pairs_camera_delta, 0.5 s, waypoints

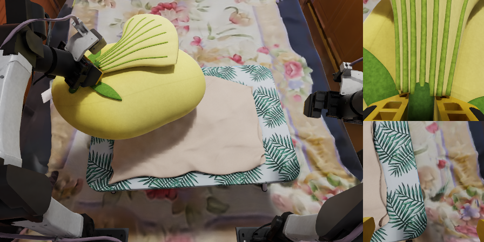R 397 -24 662, 6 10 99, 99 14 -7, 94. L -221 -128 636, 44 -1 90, 68 65 -33, 18. Camera 1065, 0 -49 -87

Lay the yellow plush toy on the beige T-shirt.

R: position x=+0 y=+0 z=-1 rotation rx=+0.2 ry=+0.5 rz=+0.0 grip=+1 | L: position x=+120 y=-8 z=+27 rotation rx=-0.6 ry=+19.2 rz=+26.5 grip=-18
